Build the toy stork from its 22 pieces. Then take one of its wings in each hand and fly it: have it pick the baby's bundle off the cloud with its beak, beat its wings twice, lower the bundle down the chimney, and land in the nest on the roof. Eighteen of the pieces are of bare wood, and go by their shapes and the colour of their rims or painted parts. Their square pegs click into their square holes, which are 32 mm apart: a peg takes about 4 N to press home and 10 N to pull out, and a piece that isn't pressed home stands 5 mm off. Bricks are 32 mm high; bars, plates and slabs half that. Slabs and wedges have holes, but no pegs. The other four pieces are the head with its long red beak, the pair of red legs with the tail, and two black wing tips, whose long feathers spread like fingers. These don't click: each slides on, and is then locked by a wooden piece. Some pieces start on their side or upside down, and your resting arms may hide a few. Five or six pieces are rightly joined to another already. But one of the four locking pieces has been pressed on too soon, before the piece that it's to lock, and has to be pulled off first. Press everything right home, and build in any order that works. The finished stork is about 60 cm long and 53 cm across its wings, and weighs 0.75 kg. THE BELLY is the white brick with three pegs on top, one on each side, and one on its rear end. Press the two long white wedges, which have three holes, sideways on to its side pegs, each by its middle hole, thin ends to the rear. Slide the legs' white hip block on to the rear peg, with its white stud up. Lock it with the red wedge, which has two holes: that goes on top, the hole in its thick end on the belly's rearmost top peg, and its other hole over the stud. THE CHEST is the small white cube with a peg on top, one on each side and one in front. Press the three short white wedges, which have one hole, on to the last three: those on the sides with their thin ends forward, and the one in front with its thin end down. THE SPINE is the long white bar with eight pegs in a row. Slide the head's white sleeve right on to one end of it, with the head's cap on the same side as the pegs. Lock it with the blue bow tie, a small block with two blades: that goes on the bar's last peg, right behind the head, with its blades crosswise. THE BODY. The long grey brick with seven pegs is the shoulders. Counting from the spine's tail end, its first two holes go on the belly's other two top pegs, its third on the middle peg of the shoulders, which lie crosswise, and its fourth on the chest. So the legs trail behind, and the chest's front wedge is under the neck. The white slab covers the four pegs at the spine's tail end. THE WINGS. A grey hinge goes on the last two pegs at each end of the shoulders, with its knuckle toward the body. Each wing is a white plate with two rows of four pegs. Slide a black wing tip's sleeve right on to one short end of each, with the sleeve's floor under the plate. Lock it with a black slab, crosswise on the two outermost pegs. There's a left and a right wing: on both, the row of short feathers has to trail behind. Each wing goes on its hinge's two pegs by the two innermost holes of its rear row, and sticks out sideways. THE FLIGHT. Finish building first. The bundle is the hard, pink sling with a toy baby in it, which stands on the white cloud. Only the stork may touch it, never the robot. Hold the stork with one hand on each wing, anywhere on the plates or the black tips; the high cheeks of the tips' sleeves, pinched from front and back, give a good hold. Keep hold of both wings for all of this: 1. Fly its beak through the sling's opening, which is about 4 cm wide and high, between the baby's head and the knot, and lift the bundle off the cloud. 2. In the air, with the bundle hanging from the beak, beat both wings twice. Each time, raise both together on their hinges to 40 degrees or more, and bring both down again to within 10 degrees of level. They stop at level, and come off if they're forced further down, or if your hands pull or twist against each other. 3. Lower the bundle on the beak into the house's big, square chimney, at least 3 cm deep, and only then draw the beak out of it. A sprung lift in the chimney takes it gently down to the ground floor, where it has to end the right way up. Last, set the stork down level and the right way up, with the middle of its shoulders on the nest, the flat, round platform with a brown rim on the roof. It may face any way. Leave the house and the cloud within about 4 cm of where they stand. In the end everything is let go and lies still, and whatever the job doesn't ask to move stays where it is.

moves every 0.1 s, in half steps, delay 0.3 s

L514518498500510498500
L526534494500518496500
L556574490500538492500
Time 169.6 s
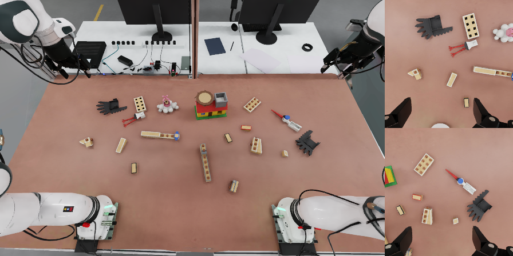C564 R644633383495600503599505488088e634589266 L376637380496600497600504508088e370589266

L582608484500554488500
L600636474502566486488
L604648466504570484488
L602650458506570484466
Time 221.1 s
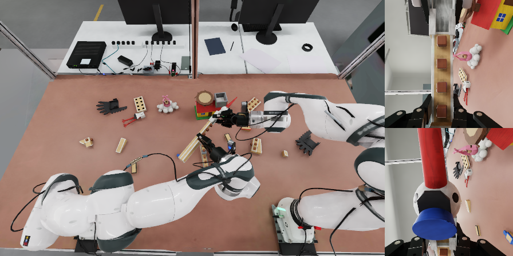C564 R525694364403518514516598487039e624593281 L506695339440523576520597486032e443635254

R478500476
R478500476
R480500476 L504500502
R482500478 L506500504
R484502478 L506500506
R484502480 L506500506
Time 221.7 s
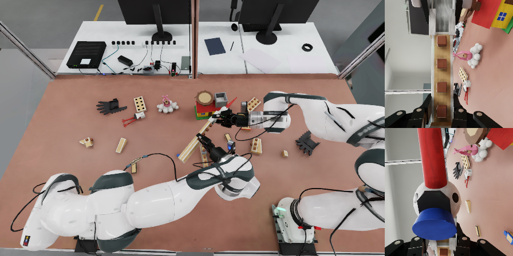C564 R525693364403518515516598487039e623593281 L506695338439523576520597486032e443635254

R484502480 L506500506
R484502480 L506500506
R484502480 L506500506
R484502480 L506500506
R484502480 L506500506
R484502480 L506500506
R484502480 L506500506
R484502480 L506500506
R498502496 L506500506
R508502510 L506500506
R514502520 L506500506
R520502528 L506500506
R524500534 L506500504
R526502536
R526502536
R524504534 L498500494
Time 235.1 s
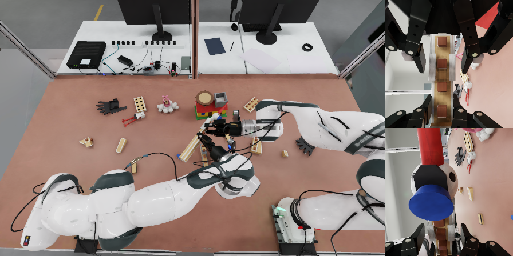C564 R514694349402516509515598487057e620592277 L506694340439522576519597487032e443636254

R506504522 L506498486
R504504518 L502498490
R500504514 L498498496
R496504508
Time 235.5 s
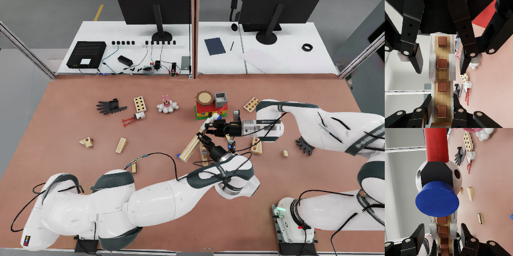C564 R515693349402516509515598488057e620592276 L506695340439522576519597487032e443636254

R508500504 L496498502
R522500502502500502500 L496500502
R550494498 L484510484494492490490
R574488492 L474520468488486482490
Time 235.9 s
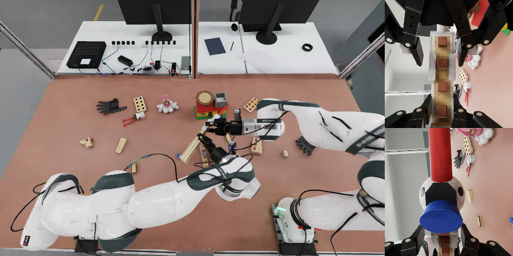C564 R515693351402517510516598488057e621592276 L507695339440522577519597486032e443636254

R576484484 L446546432478472462490
R570482478 L420566404468462446490
R546482476 L400582384466456434490
R524484474 L390588376466454428490
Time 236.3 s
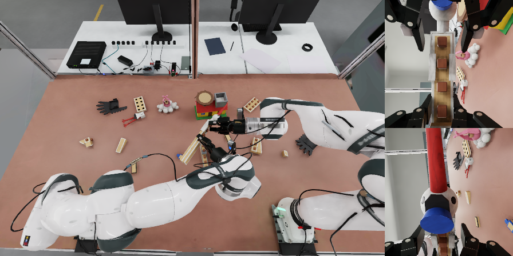C564 R521694353402518511516598489057e622592276 L506696337439527574525596485032e442634254

R510486476 L382592372470452424490
R506488478 L374598368472452424490
R504490480 L372602366478452422490
R504490480 L370604364484454422490
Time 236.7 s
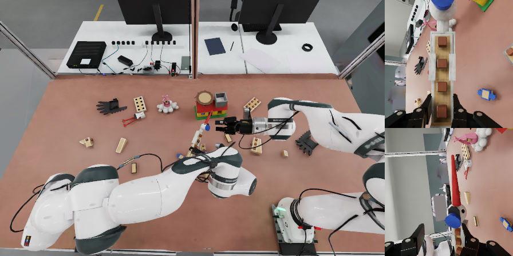C564 R528693352402518511516598489057e623590272 L496709322439557554558579482032e434620256

R504492484 L370606364490454422490
R504494490 L372604362492454422490
R504494496 L378604366496454426490
R502496502 L386602376502456428490
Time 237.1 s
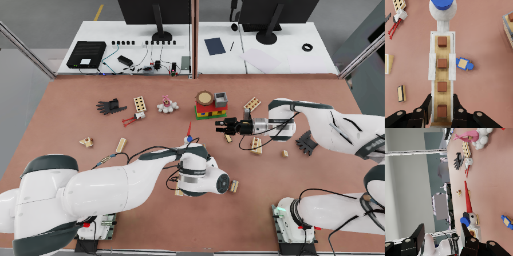C564 R528692350402517510515598489057e623590271 L483725305458583536588548494032e415602257

L408596402504466444490
L430592420504474456490
L460582450502484474490
L484574478500492486490
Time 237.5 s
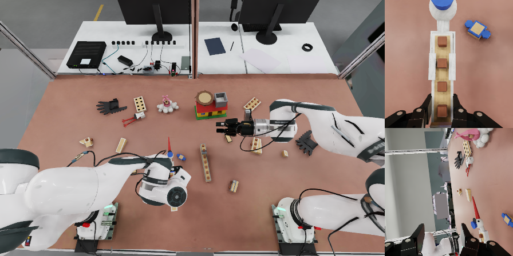C564 R529691349402516510515598489057e623590269 L467742288485594530598511516032e398593257

L502560498
L510552510
L512538512
L518526512
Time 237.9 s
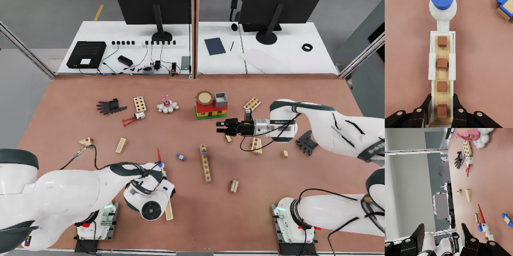C564 R529691349402516510515598489057e623590269 L459753278497596529597496525032e399593257

L518516512
L518510510
L516508510
L514508510
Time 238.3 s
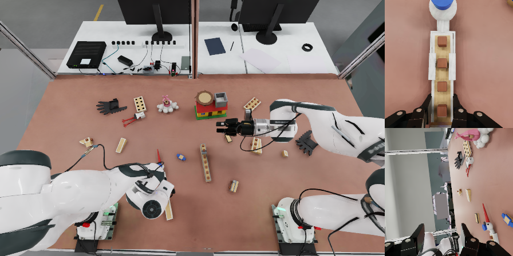C564 R529691349402516510515598489057e623590269 L458758278497596528597496526032e404596258

L514508510
L514508510
L512508510
L508508506
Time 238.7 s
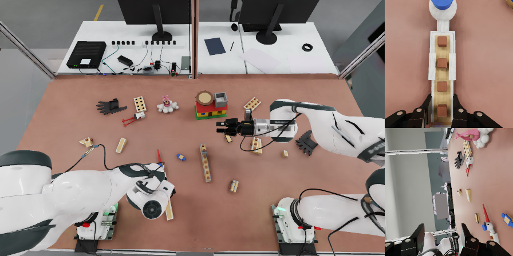C564 R529691349402516510515598489057e623590269 L459758278497596528597496526032e405596257

L504508504
L502508502
L500508502
L500508502
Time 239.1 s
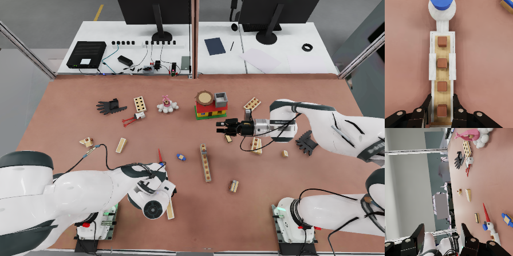C564 R529691349402516510515598489057e623590269 L460758279498595530597495525032e406596257

L500508502
L500508502
L500508502
L500508502
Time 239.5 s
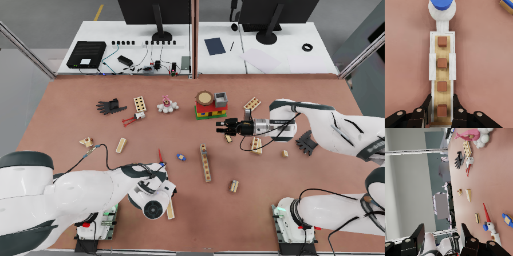C564 R528691350402516510515598489057e623590270 L461758279498595530597495525032e406597257

L498508502
L498508502
L498508502500498502520
L498508502500498502520
L498508502500498502520
L498508500500498502514
L498504498
L498498496
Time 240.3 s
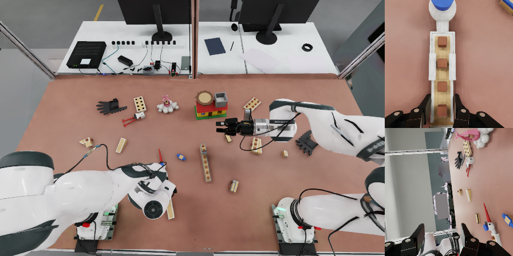C564 R528691350402516510515598489057e623590270 L461759279498595530597495525044e406597257

L496498496
L496498496
L496498496
L496498496
L496498496
L496498496
L498482492
L498468488498502498500
L498440482
L498414482
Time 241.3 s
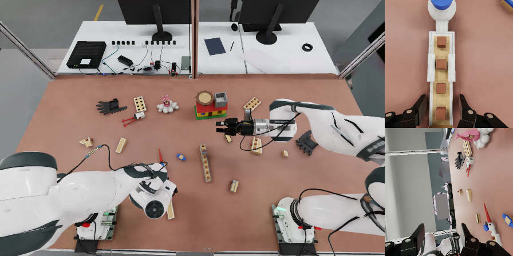C564 R528691350402516510515598489057e623590270 L461760280497595530597495526051e407597257

L500400512504518500500
L504396542506530500500
L516414594512548500525
L524438636514562500525
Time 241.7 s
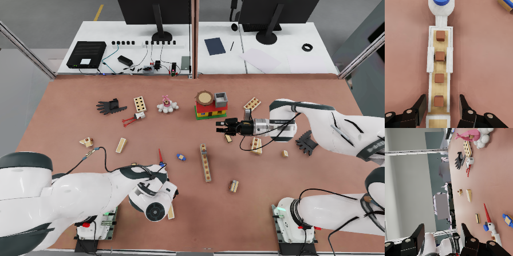C564 R528691350402516510515598489057e623590270 L463756277497596529596495526051e404596257

L532464668520572500531
L544486680522578502518
L554504678526578504507
L562522672528576506500
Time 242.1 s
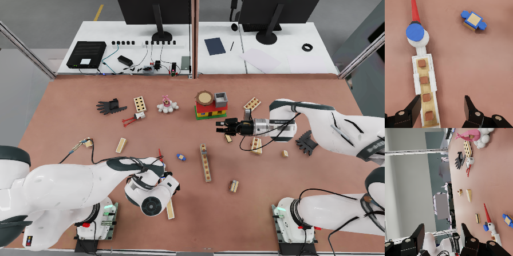C564 R528691350402516510515598489057e623590270 L467745288505594534600493504071e395592260

L558534640526564508500
L550540610522550508500
L538532568514532506500
L528518538508518502500
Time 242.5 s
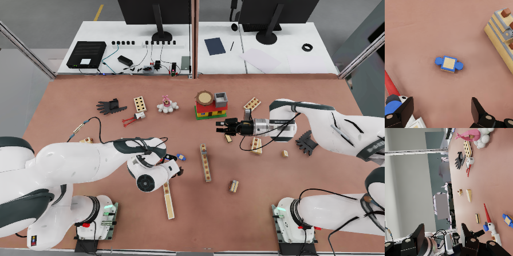C564 R528691350402516510515598489057e623590270 L472743314519589541594495467084e399595267

L520502522504510500500
L512490516504508498500
L508486514504506498500
L506486512504506498500
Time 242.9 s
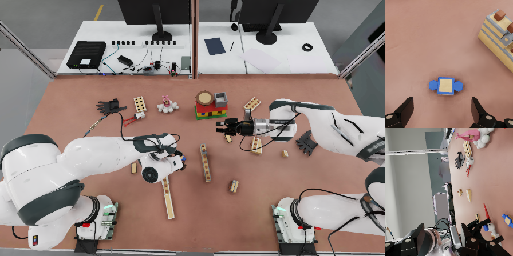C564 R528691350402516510515598489057e623590270 L476749323522588543588500453084e409600271

L504488512
L502490508
L500492506
L498494502
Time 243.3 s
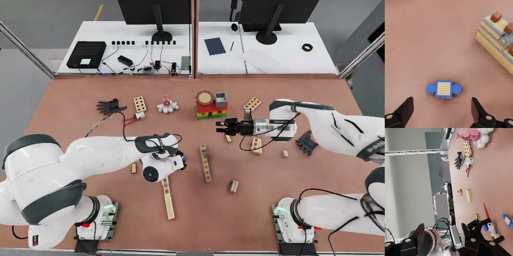C564 R528691350402516510515598489057e623590270 L478749324524587543587500451084e410601271

L498496500
L498496498
L498496498
L498498498
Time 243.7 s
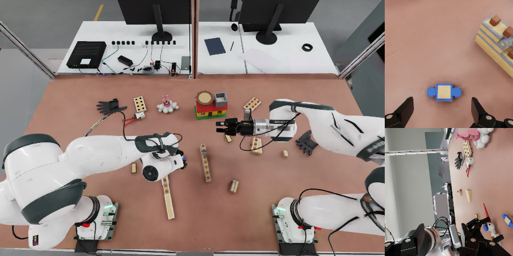C564 R528691350402516511515598489057e623590270 L478748325524587543587500450084e409601271

L496500498
L496500498
L496502498
L496502498
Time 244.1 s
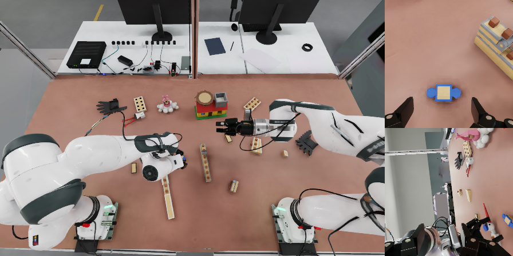C564 R528691350402516511515598489057e623590270 L478748325525587544587500450084e409601271

L496502498
L500518506
L506536514500502500500
L514552524
L524566530
L532570528
L534568524
L532552516
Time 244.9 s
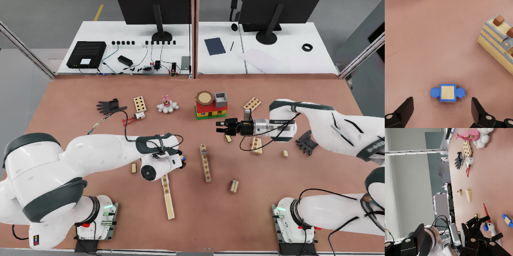C564 R528691350402516511515598489057e623590270 L477749326525586544587500450084e410602272

L528538510
L524524506
L522516502
L520514502
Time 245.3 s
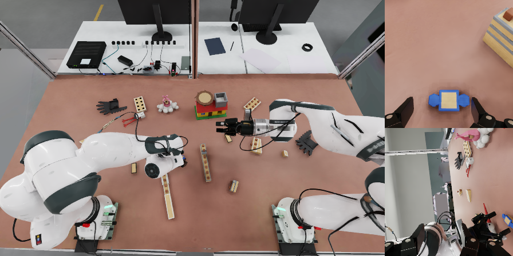C564 R528691350402516511515598489057e623590270 L478756330525586544587501450084e415606276

L518516500
L514516500
L510516500
L506512500
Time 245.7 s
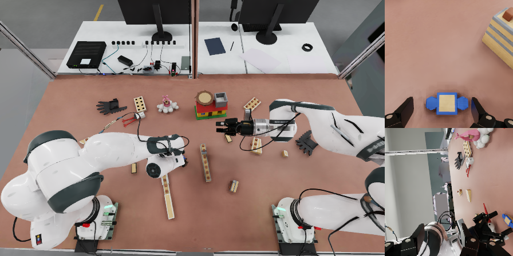C564 R528691350402516511515598489057e623590270 L479757330525586544587501450084e416607276

L502506500
hold
L498496500
L498494500
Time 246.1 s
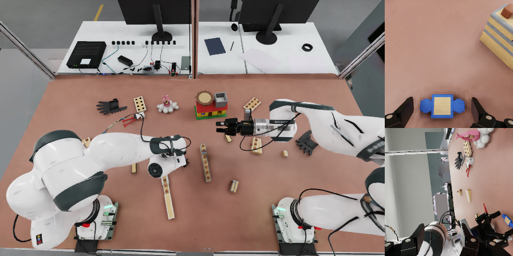C564 R528691350402516511515598489057e623590270 L481759330525587543586500450084e418609278

L498494500
L498494500
L498494500
L500494498
L500494498
L500494498
L500494498500500500460
L498494498500500500460
L496496498500500500460
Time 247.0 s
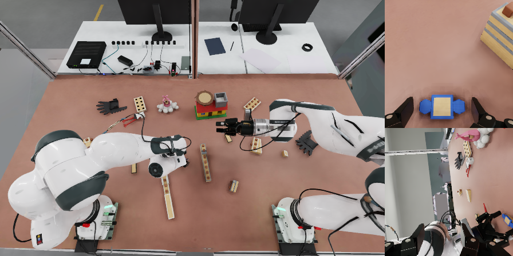C564 R528691350402516511515598489057e623590270 L481759330525587543586500450084e418609278

L496498498500500500460
L494502498500500502460
L492504498500500502460
L494502498500500502460
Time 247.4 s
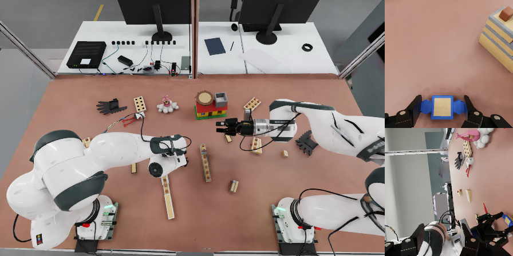C564 R528691350402516511515598489057e623590270 L482758330526586543586500450063e418609278

L496502500
hold
hold
hold
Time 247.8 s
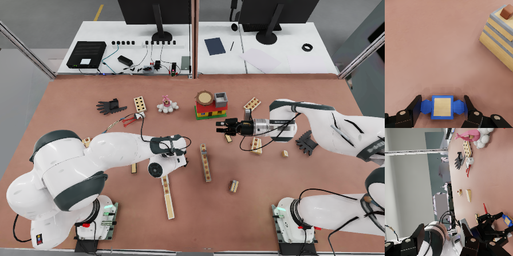C564 R528691350402516511515598489057e623590270 L481759330525587543586500450063e418609278

L500488502
L500476502
L490444494500492500490
L482416484498486500490
L448402446498460500490
L416398412496438500490
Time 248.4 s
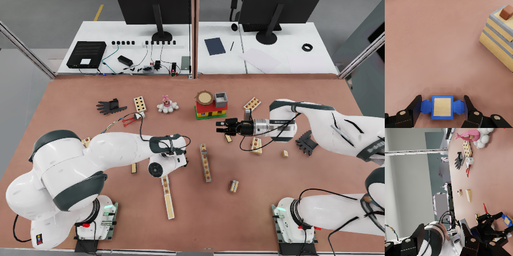C564 R528691350402516511515598489057e623590270 L481758330525587543586500449063e418608278

L380414378500414502490
L356432354502400504490
L366464362506408502490
L388490382510418500490
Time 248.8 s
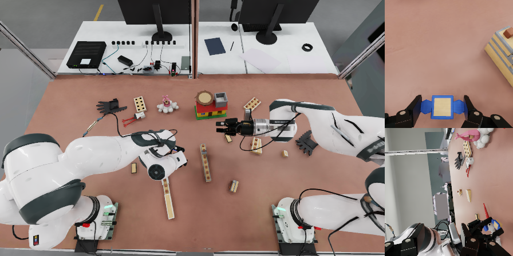C564 R528691350402516511515598489057e623590270 L476746325515588546596499471063e407599270

L430526430508444498490
L466550466506466498490
L492556492504480498490
L504554504502488498490
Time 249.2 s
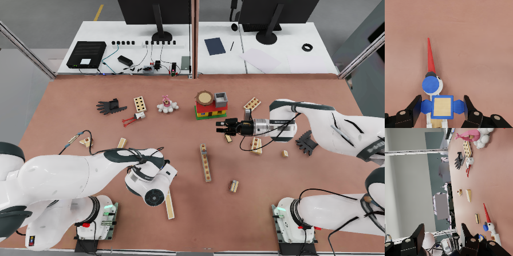C564 R528691350402516511515598489057e623590270 L457741305492587549599501514063e392591261

L516540504502492498490
L524526508504496496490
L530514512504498494490
L530508510504498494490
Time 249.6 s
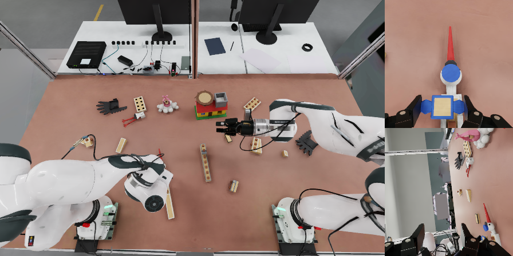C564 R528691350402516511515598489057e623590270 L451747301486587548597503524063e395592260

L530506510504498494490
L528508510504498494490
L526508510504500496490
L516510506
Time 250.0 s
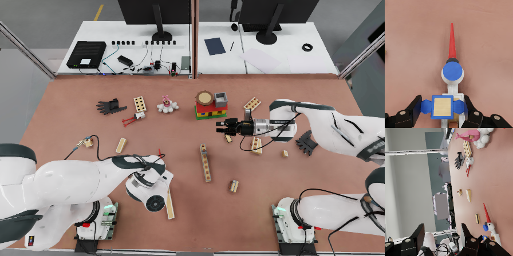C564 R528691350402516511515598489057e623590270 L451749301485587548597503525063e397593261

L508508504
L502504500
hold
L500496498
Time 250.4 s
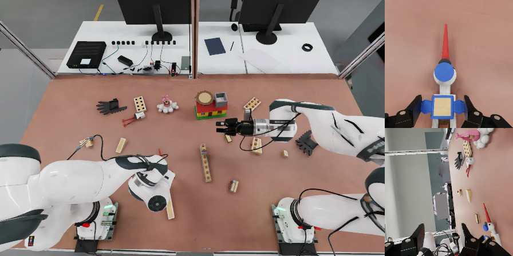C564 R528691350402516511515598489057e623590270 L454749302487586549597500526063e400594261

L498494500
L498494500
L498494500
L498494500
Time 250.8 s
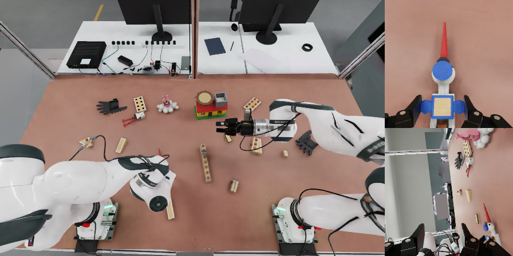C564 R528691350402516511515598489057e623590270 L455750302486586549597501526063e401595261

L498494500
L498494500
L498494500
L498498500
L496504500
L494506500
L494508498
L494510498
L494510496
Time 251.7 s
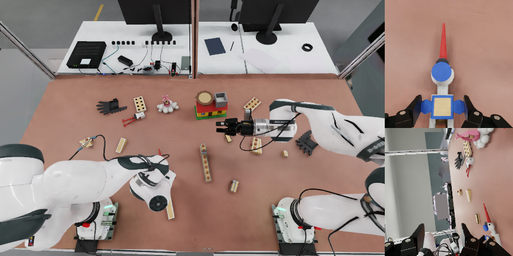C564 R528691350402516511515598489057e623590270 L455750302487586550597500525063e401595261

L494510496
L494510496
L494510496
L494510496
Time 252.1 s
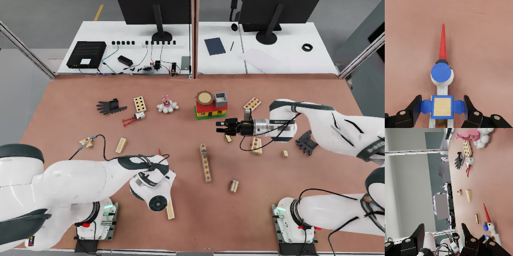C564 R528691350402516511515598489057e623590270 L455750303487586550597500525063e401595261

L494510496
L496510498
L498508500
L500504502
L502502502
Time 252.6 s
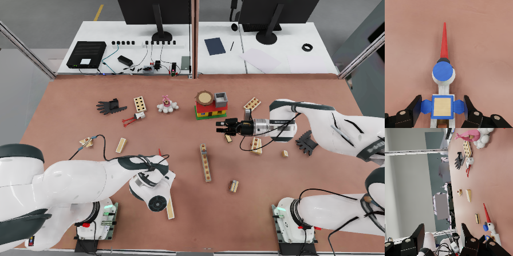C564 R528691350402516511515598489057e623590270 L454750302487586549597500525063e401595261

L504500502
L504500502
L504502502
L504502502
L504502502
L504502502
L504504502
L502504502
L502504502
L500506500
hold
